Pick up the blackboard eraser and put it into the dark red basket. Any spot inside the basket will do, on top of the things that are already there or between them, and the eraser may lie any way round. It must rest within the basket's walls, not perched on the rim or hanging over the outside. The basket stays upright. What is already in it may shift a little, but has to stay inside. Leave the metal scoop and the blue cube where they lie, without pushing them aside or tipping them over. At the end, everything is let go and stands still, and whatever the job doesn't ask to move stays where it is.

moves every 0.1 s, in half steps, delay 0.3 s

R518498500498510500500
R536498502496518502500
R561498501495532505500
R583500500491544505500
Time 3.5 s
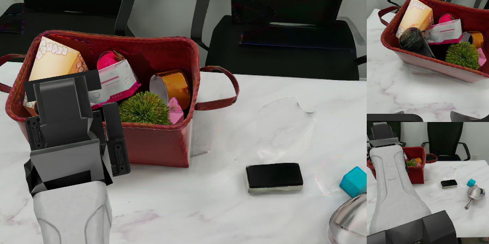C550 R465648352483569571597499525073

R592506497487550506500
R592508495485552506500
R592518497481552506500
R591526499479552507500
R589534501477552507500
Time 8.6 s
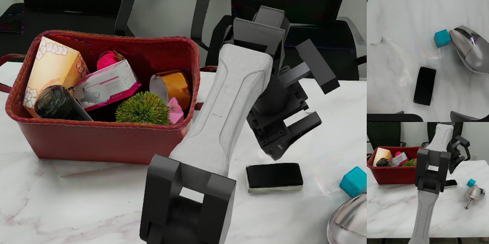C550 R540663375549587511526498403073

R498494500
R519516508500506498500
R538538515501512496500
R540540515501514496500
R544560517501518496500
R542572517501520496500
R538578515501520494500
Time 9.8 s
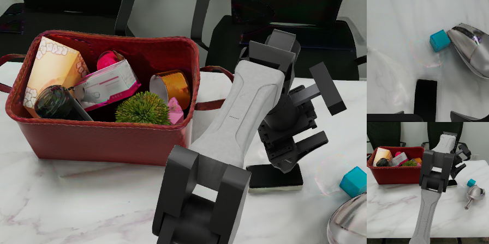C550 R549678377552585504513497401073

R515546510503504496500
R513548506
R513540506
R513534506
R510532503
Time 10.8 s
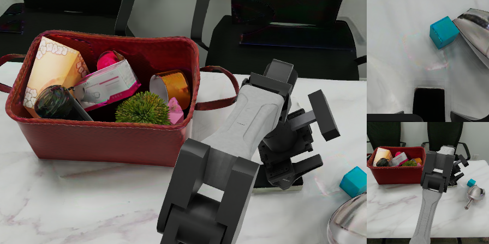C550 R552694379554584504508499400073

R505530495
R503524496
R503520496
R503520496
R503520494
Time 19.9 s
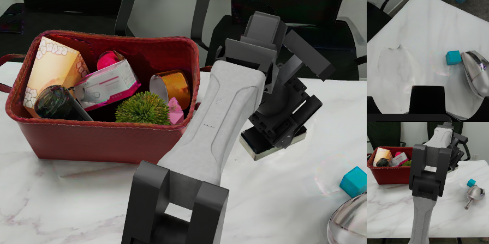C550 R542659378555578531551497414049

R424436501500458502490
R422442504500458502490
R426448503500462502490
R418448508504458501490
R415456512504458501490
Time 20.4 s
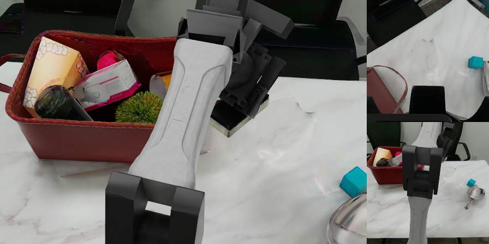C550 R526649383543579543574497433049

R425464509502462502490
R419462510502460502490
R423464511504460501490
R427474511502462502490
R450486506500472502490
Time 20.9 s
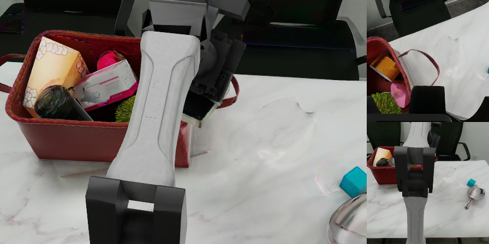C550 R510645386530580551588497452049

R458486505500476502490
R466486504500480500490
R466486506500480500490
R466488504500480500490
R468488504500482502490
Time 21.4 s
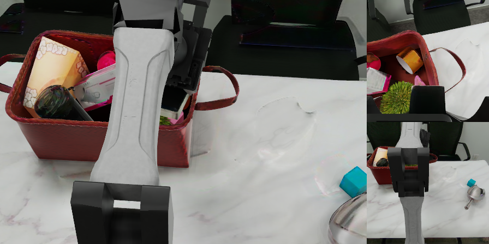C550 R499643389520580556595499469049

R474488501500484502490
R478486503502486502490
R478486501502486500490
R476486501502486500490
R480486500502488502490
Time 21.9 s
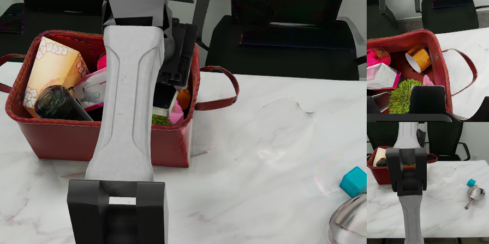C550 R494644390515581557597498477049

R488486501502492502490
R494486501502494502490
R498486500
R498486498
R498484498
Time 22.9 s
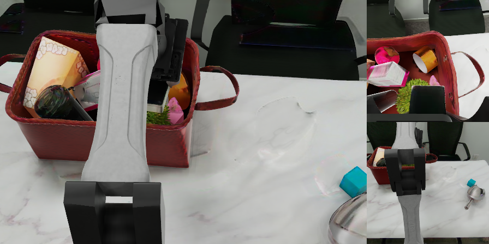C550 R490642391511580559598499483049

hold
hold
R505500528506500497490
R511502555512500497490
R516508581520502496490
R517514591524502495490
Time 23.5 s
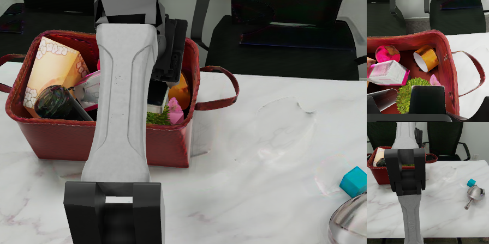C550 R490642391510581558599499483049

R519510586526502495490
R521514590526502495490
R523518592526502495490
R525520586524504495490
R521538572515504494490
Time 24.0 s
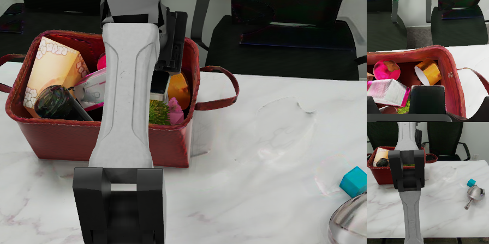C550 R490646403511576564599499485049

R519546558509504495490
R518546548505504495490
R516534534505504495490
R517532524503504496490
R516524518503504496490
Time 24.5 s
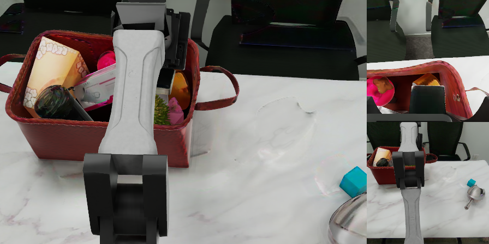C550 R492655415511572569599499485049

R516526514500504496490
R516530512498504496490
R515530510498504496490
R515526506498504496490
R515516506500504496490
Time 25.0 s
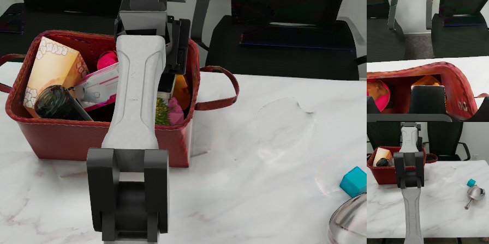C550 R492661418512572568599498485049

R515518504500504496490
R515524504498506496490
R515526504498506496490
R515526504498506496490
R513520504498504496490
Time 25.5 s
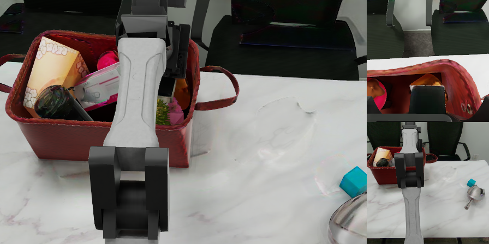C550 R493665418512574567599497485049

R513516504
R513514504
R512508503
R510502503
R510500503
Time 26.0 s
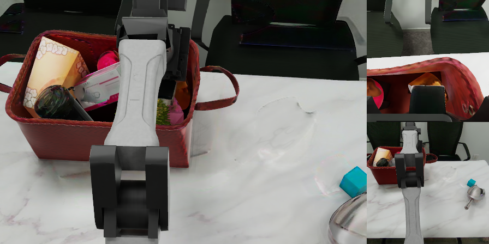C550 R493667418513575565599497485049

R506500503
hold
hold
hold
hold
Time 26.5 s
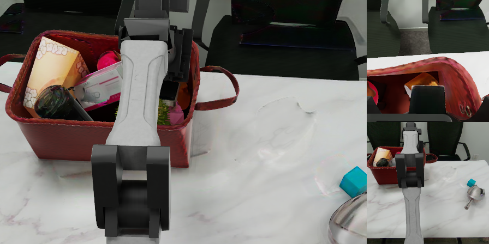C550 R495668419515575565598495483049

R498500500500500500514
R498502500500500500510
R498500500500500500510
hold
R498502498
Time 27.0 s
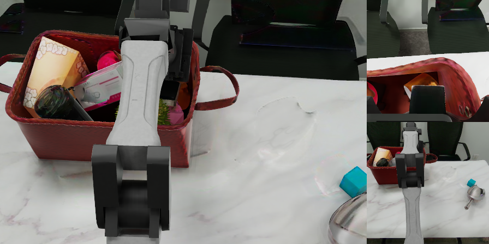C550 R495668419515574565598495483054

R498502498
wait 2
R497484492502500502500
R497464488
R495430472506500503500
R490394455509500505500
R486370433509498505516
R483352413507498507517
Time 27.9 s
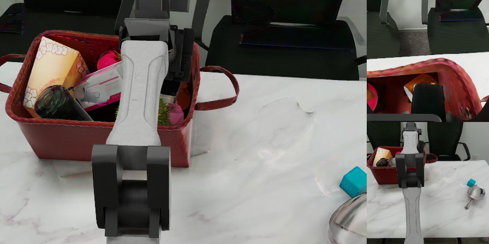C550 R495668419515574565598495483058

R479360396503498508509
R478382384497498508500
R479430408493500509500
R482468438491500507500
R483494464491500507500
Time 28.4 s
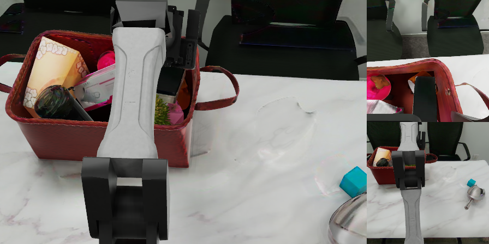C550 R494648409515571568598496483075

R485504474491498507500
R485500478495498507500
R486498482497498506500
R488496485
R490484487
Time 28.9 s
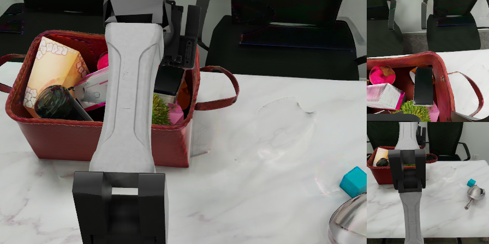C550 R494642402514573567598497483075

R495478493
R497478494
R500484496
R502494500
R502504502
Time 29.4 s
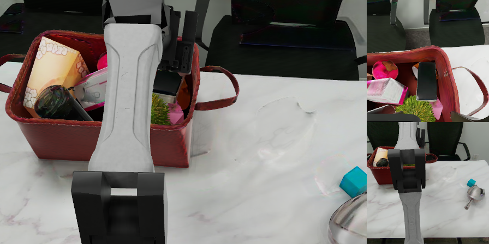C550 R492643400512575565599499483075

R500510504
R500510504
R500508504
R502508504
R500506504
R500506504
R500506504
R500506504
R500506504
R500506504
R500506504
R500506504
R500504504
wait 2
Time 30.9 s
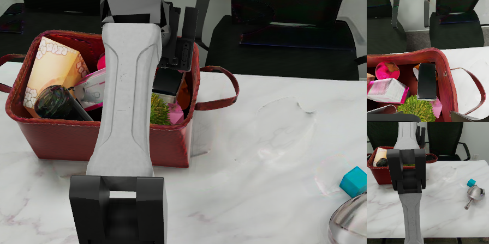C550 R492641399512574566599500483075

R500494500
R500492500
R500492500
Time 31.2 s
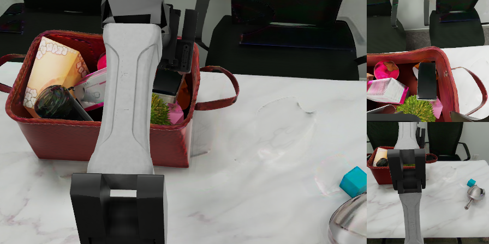C550 R492642400512575565599499483075

done
